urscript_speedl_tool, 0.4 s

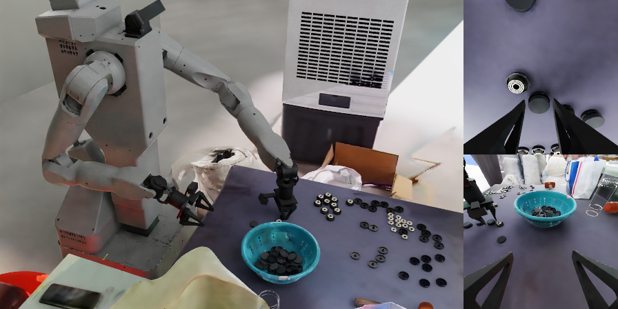R -92 1173 1318, 87 37 -32, -35 -1 -94, 89. L 209 1285 1461, 0 100 -2, -22 2 98, 43. Camera 1304, 0 56 83, 100 0 0

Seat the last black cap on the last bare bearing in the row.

speedl(in_tool([0.000, 0.000, 0.000, 0.00, 0.00, 0.00]), a=5) # right
rq_move(3) # right
speedl(in_tool([0.005, 0.001, -0.030, 0.00, 0.00, 0.01]), a=5) # left
rq_move(126) # left
